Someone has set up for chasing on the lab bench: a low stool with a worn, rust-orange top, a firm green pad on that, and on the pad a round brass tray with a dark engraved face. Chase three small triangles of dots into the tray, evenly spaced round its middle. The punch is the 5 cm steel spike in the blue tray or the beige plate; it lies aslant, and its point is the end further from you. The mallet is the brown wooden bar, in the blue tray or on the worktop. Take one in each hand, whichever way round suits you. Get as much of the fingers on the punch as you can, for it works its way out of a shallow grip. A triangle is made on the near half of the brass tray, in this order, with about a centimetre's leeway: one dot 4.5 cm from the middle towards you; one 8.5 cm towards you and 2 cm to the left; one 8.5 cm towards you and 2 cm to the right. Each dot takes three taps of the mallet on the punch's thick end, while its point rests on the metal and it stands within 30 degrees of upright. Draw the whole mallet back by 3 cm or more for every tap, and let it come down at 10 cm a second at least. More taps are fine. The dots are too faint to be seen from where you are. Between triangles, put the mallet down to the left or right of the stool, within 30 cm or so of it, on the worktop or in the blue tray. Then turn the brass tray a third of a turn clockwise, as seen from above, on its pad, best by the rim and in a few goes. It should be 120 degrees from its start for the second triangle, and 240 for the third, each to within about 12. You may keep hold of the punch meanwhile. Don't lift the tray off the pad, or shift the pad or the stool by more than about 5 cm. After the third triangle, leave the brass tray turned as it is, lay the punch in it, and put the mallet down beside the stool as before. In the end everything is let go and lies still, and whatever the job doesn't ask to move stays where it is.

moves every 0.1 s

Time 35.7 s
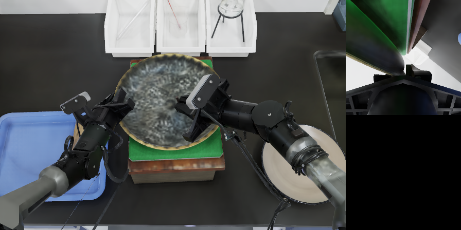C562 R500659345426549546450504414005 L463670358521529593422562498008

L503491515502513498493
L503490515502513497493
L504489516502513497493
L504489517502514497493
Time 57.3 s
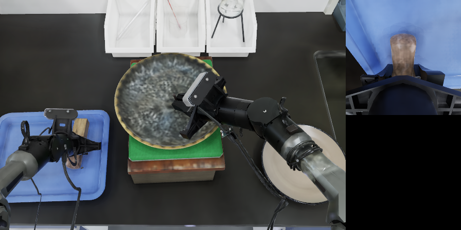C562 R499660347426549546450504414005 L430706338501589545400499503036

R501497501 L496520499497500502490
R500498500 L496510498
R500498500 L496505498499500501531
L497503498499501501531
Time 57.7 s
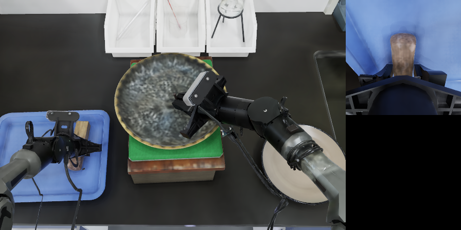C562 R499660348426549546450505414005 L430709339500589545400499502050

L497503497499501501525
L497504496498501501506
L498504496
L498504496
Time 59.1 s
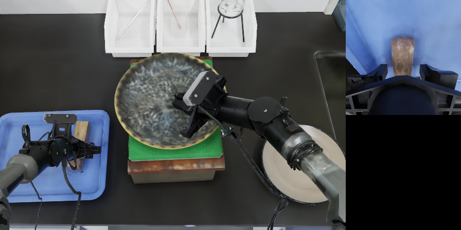C562 R499660348426549546450505414005 L430707337501589546400500502065

L508435508533483485500
L511433509539477481500
L516435509540475479500
L522437508539475480495
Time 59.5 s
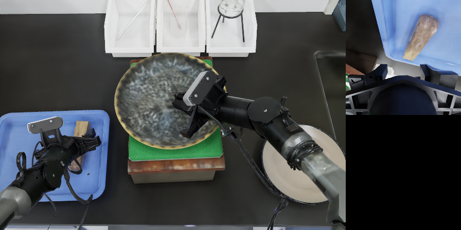C562 R499660348426549546450505414005 L434690337502567574403520484065

L526436507537475482495
L535437505532475484482
L542439503528475485484
L543447502521476487479
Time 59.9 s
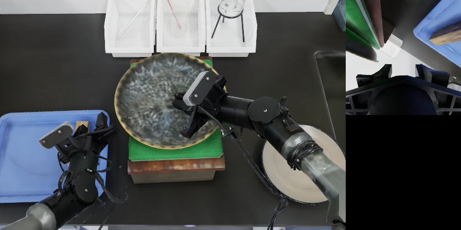C562 R499660348426549546450505414005 L448673339491540591417548471046

L542457503515478489485
L526472502509486495493
L512483502506493501500
L504488503505499504500
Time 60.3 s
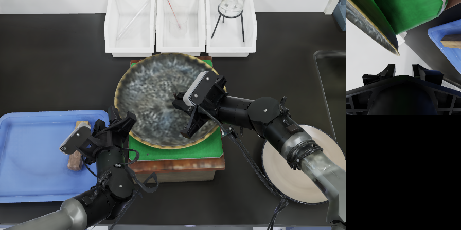C562 R499660348426549546450505414005 L458665339475533591432561459032

L503489504505501505500
L505488505505502505500
L505488505505502505500
L505490504505503505500
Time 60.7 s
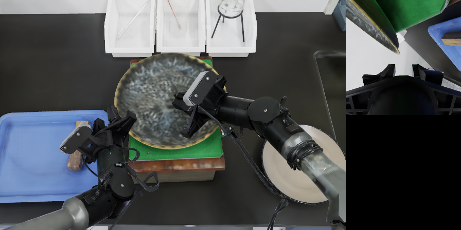C562 R499660348426549546450505414005 L458664339474531591431560460032

L504492503504503503500
L503495502502502502500
hold
hold
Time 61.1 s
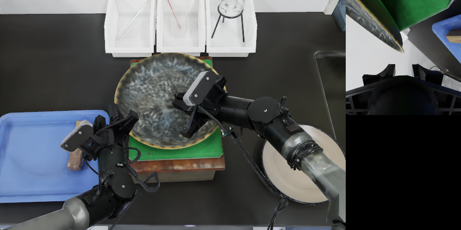C562 R499660348426549546450505414005 L459662340476529593428559463032

hold
L504509502499498498500
L509518503498497497500
L513521506498497496500
L514520507499498496500
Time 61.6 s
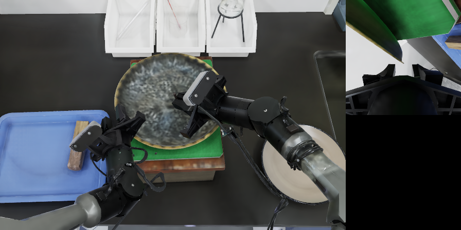C562 R499660348426549546450505414005 L462667341475530592429558461032

L510513505500498497491
L506508503501498497491
L503502502501498498472
L500499501501498498475
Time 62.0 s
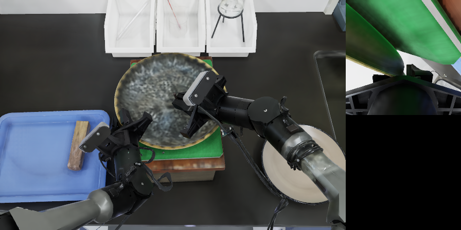C562 R499660348426549546450505414005 L465671343475531592430560461009

L495498508501506499490
L491500515500514499491
L491499521500520500491
L490498522501521500491
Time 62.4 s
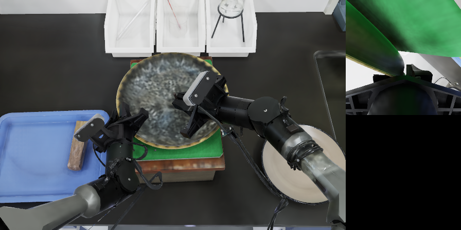C562 R499660348426549546450505414005 L465671347487530594426561470009

L490497520501519500491
L490496519501517499491
L491494517502515499491
L491493515502513498491
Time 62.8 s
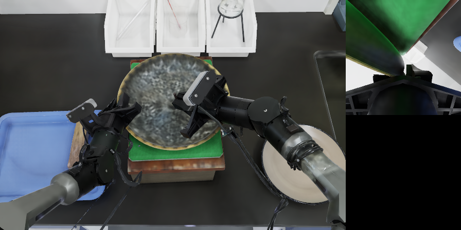C562 R499660348426549546450505414005 L465671355512530595422562491009

L493492515502511498491
L494491515502511498491
L495490516503511497492
L496490517503510497492
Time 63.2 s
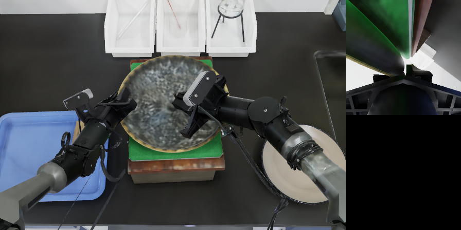C562 R499660348426549546450505414005 L465671359529530591422562504009

L497489517502511496492
L498488518502511496492
L498487519502511496492
L499487520502512496492
